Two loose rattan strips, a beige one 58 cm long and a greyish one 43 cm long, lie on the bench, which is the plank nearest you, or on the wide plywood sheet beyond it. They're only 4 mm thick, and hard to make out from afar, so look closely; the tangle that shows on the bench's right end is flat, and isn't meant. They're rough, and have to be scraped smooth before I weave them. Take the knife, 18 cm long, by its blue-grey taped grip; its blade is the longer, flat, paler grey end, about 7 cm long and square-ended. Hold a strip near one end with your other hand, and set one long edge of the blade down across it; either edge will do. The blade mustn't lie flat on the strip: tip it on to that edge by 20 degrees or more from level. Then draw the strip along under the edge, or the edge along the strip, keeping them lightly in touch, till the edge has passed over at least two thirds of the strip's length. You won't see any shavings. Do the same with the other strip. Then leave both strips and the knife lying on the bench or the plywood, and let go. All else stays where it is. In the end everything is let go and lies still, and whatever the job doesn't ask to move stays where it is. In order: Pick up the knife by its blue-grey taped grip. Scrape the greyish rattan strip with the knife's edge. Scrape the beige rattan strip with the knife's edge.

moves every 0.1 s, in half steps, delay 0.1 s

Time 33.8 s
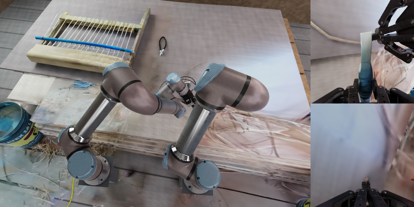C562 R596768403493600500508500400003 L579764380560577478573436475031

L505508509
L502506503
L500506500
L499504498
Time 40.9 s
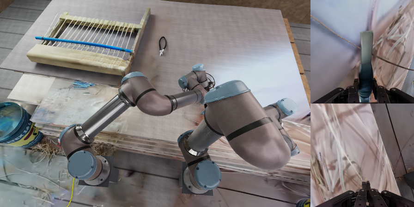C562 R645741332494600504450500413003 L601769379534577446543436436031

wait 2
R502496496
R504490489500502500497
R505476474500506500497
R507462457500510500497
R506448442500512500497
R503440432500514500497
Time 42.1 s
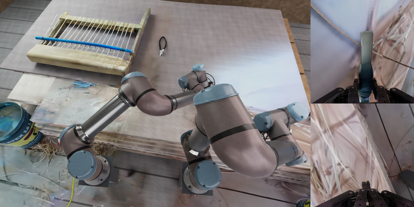C562 R645732322494600504444500417003 L601769379534577446543436436031

R473424420500516500497
R470424419500516500497
R470424422500516500497
R471424424500516500497
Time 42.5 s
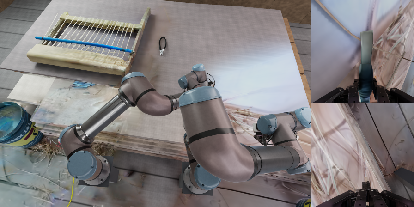C562 R642722311495600505439500421003 L601769379534577446543436436031

R476422427500514500497
R480420429500514500497
R486422433500514500497
R488424436500512500497
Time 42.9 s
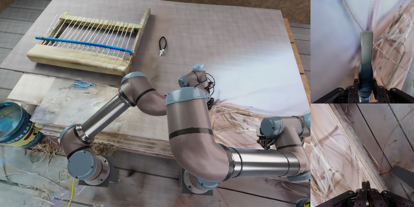C562 R639713302495600505434500425003 L601769379534577446543436436031

R491436446500510500497
R494448457500506500497
R497464470
R498478481
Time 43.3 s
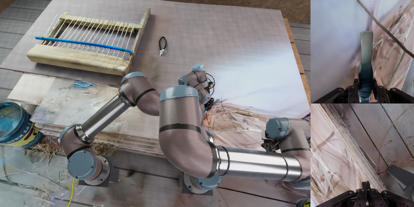C562 R638705296495600505431500428003 L601769379534577446543436436031

R500486490
R501492494
R500496497
hold
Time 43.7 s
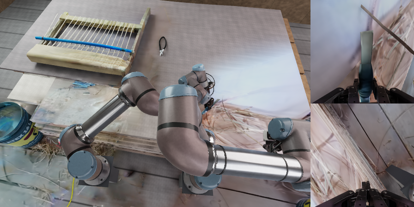C562 R638703294495600505430500428003 L601769379534577446543436436031

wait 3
R500494513501500502497 L500494500
R498486527504498505497 L500488500
R494464561510496513497 L495476496
R490446591516492521497 L492464493500496500490
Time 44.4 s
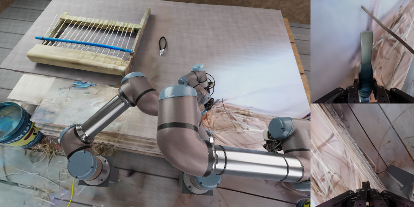C562 R638702295494600506431500428002 L601769379534577446543436436031

R485420634525488529497 L474454480500490500490
R482402666530486535497 L457452468500482500490
R473396693531482537497 L435454449500472500490
R468398710531480537497 L417460436500466500490
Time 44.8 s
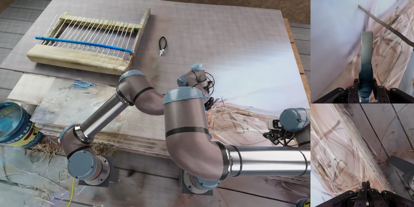C562 R637693309484598514434500425002 L598765378536577447545436438031

R459416724525476532497 L403464424500460500490
R453432732520474525497 L392468417500456500490
R443452739512472519497 L387470413499454498490
R438466743507470512497 L386470412499454498490
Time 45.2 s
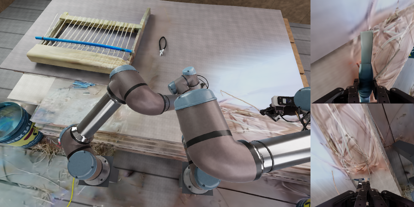C562 R633682335470593522441500419002 L588760369544577453555436446031

R435476746505470509497 L392472417499456498490
R432482745502468506497 L399474422500460500490
R436486727502472506497 L418478437500468500490
R441490708502474503497 L436482451500474500490
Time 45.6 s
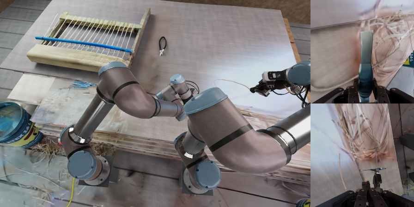C562 R626678364463591520452500412002 L575757360552577462563436457031

R453492664502480503497 L459488466500484500490
R463496628501484502497 L474492480500490500490
R476498582501490502497 L486494488
R485500549501494502497 L494496495
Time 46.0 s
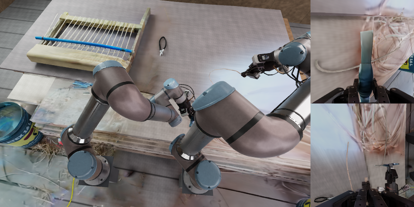C562 R620677385460590517460500408002 L569756355555577467567436462031

R491502527 L498498497
R495502514
R498502507
R498502504
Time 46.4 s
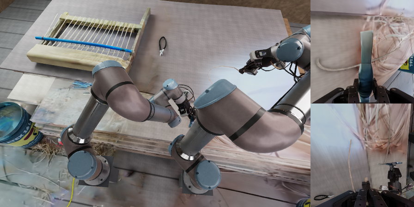C562 R619677389460590517462500407002 L568756355555577467567436463031

hold
hold
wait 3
R497486502
R494474505
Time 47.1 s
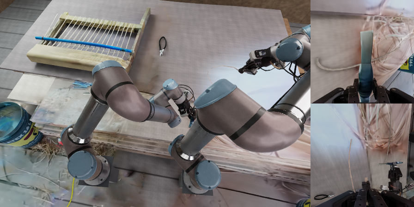C562 R619677390459590517462500407002 L568756354555577467567436463031

R484438512
R476406518
R455374530
R435352540
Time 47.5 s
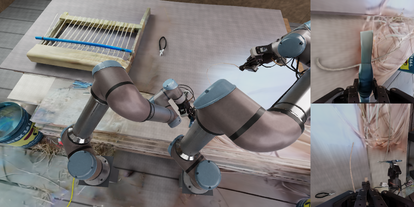C562 R618673391459590517462500407002 L568756354555577467567436463031

R403362555500498500497
R376376566
R346412579500496500497
R322440588498494501497
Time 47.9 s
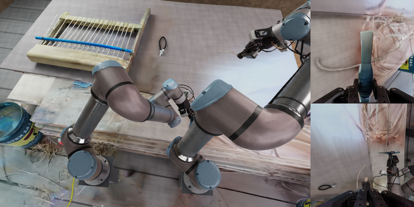C562 R607655397459590517462500407002 L568756355555577467567436463031

R323464585
R329478580
R361488565500496500497
R393492551
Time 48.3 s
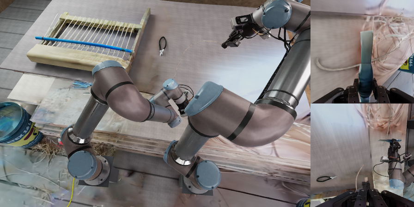C562 R586649408459590515464500407002 L568755355555577467567436463031

R429496533
R458496520
R477498510
R489498506
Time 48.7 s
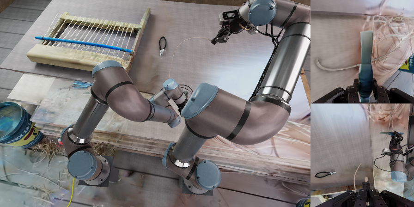C562 R576649412459590515465500406002 L568756355555577467567436463031

R495500504
R498500501
hold
hold
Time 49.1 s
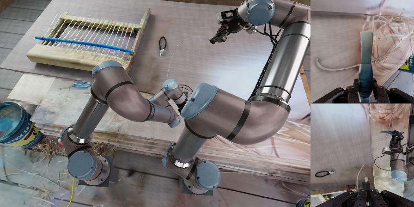C562 R575649413459590515465500406002 L568756355555577467567436463031

hold
hold
hold
hold
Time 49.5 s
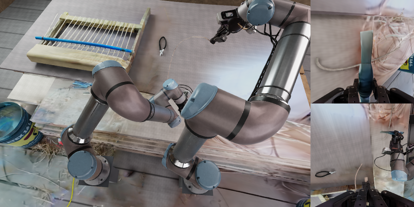C562 R575649413459590515465500406002 L568756355555577467567436463031

hold
hold
hold
hold
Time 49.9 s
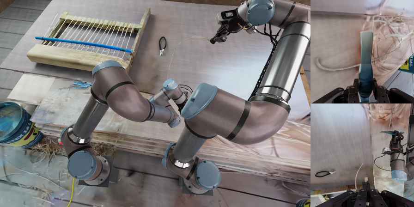C562 R575649413459590515465500406002 L568756355555577467567436463031

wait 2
R485500504
R470502511
R431506526
R394508540
R355516555
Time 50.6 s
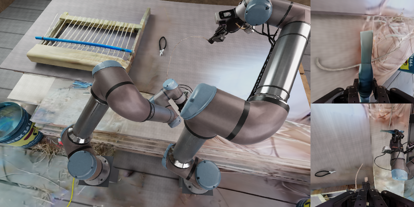C562 R572649414459590515465500406002 L568756355555577467567436463031

R324522566
R318538569
R321552566
R345576555
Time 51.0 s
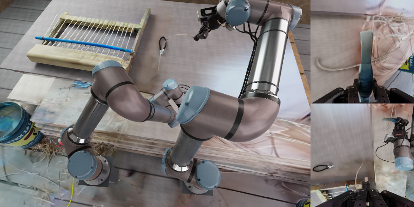C562 R553651421459590515465500406002 L568756355555577467567436463031

R369596544
R421610526499498498498
R466620509499498496498
R532622485497498492498
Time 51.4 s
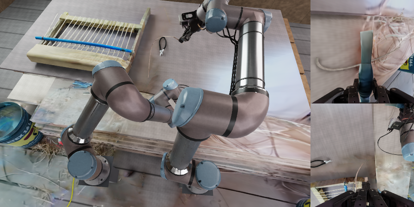C562 R537661427459590515466500406002 L568756354555577467567436463031

R587620468496496488497
R633618450495496486498
R666614439495494484498
R680620431495494484498
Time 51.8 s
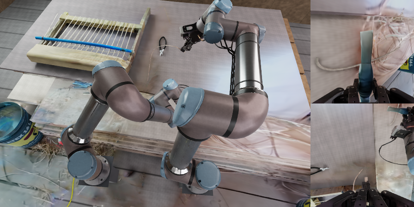C562 R543674425462591513467500406002 L568756355555577467567436463031

R687626428495494484498
R683636426494494482498
R679644424494494482498
R672652424495494481498 L504500502
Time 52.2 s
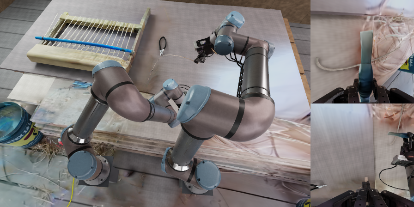C562 R567691416469594510469500405002 L568756355555577467567436463031

R666658424495494481498 L507500502
R660666426494494479498 L519502508498502501490
R654674428492494481498 L531504514496502501490
R648682433492494481498 L546506520492504503490
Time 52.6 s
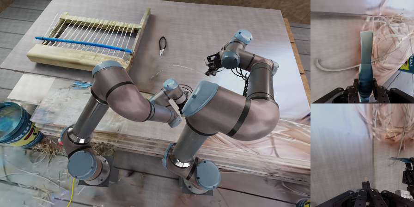C562 R585707408475597508471500404002 L569756355555577467567436463031

R642688435492494481498 L558508526491504505490
R633688440494494482498 L568510528489504506490
R625688443495494484498 L573510532489504506490
R610682450496496488498 L575512535489504506490
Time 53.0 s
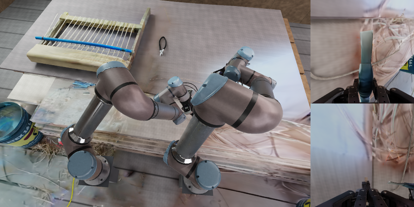C562 R603729400483598505474500404002 L574756357553577464568436464031

R598676454498496491498 L577512537489504506490
R582660462 L576512545491504505490
R568648467 L576514552492504503490
R549620475 L576514565494502502490
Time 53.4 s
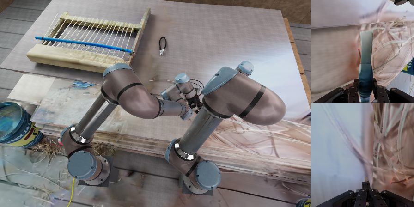C562 R617753394488599503476500403002 L584758362551576459569436466031

R536598482 L577516572
R521570488 L572516573
R512548493 L567516572
R506530495 L554512559
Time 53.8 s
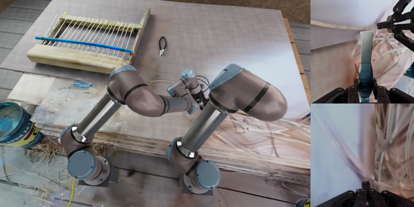C562 R622765391488599503476500403002 L594760370550576458569436466031

R503518498 L541510546
R502510499 L528506529
R502506499 L516504518
L510502510
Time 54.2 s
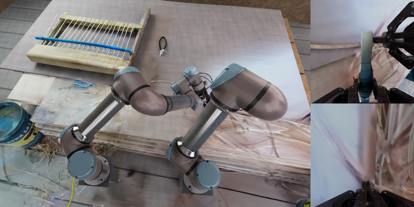C562 R623767391488599503476500403002 L599761376550576458569436467031

L504502505
hold
hold
hold
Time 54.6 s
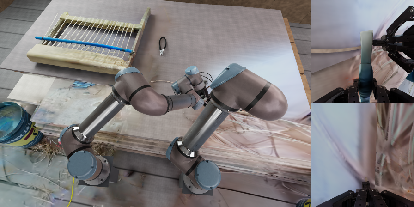C562 R623768391488599503476500403002 L600761378550576458569436467031

hold
L499502498
L499504498
L499512498
L500518500
R502498499 L502526499
R505498496 L502530499
R520500487499500498498 L502528499
